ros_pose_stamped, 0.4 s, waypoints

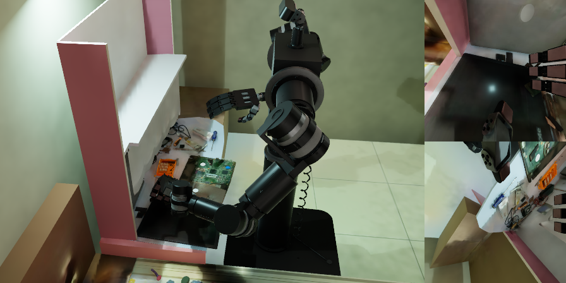R 274 -423 177, 31 67 -67, 94 -34 9, 117, tips -36 85 166, 67 209 226, 63 236 201, 63 256 169. L 506 217 44, -34 -41 -85, -89 43 15, 88, tips -28 -96 158, 7 -183 188, -3 -211 168, -4 -229 137. Camera 117 1550 1361, 12 -82 -56, -99 -14 0
right_pose: {position: {x: 0.2740, y: -0.4233, z: 0.1774}, orientation: {x: -0.737, y: -0.541, z: -0.354, w: 0.196}}
right_gripper: {position: 0.1170}
right_thumb: {thumb_x: -0.0358, thumb_y: 0.0855, thumb_z: 0.1661}
right_index: {index_x: 0.0675, index_y: 0.2091, index_z: 0.2258}
right_middle: {middle_x: 0.0634, middle_y: 0.2362, middle_z: 0.2006}
right_ring: {ring_x: 0.0629, ring_y: 0.2561, ring_z: 0.1690}
left_pose: {position: {x: 0.5061, y: 0.2168, z: 0.0441}, orientation: {x: 0.529, y: -0.802, z: 0.083, w: 0.266}}
left_gripper: {position: 0.0877}
left_thumb: {thumb_x: -0.0279, thumb_y: -0.0962, thumb_z: 0.1583}
left_index: {index_x: 0.0066, index_y: -0.1831, index_z: 0.1880}
left_middle: {middle_x: -0.0034, middle_y: -0.2114, middle_z: 0.1675}
left_ring: {ring_x: -0.0039, ring_y: -0.2292, ring_z: 0.1373}

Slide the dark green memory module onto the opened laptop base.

right_pose: {position: {x: 0.2747, y: -0.4225, z: 0.1781}, orientation: {x: -0.736, y: -0.542, z: -0.354, w: 0.196}}
right_gripper: {position: 0.1169}
right_thumb: {thumb_x: -0.0349, thumb_y: 0.0862, thumb_z: 0.1653}
right_index: {index_x: 0.0672, index_y: 0.2091, index_z: 0.2257}
right_middle: {middle_x: 0.0630, middle_y: 0.2361, middle_z: 0.2005}
right_ring: {ring_x: 0.0626, ring_y: 0.2560, ring_z: 0.1689}
left_pose: {position: {x: 0.5042, y: 0.2119, z: 0.0442}, orientation: {x: 0.540, y: -0.794, z: 0.087, w: 0.265}}
left_gripper: {position: 0.0873}
left_thumb: {thumb_x: -0.0262, thumb_y: -0.0973, thumb_z: 0.1571}
left_index: {index_x: 0.0055, index_y: -0.1843, index_z: 0.1892}
left_middle: {middle_x: -0.0031, middle_y: -0.2116, middle_z: 0.1677}
left_ring: {ring_x: -0.0036, ring_y: -0.2295, ring_z: 0.1375}
